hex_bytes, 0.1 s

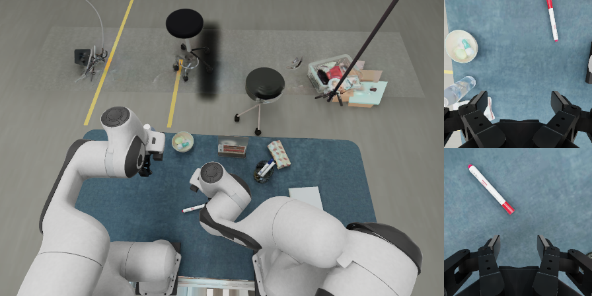R -25 976 202, 2 100 0, 46 0 89, 50. L -269 816 300, -2 100 1, -2 1 -100, 85. Camera 1138, 0 92 40, 100 0 0

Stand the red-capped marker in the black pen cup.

8677C48967F28075E4696800800800800800800003
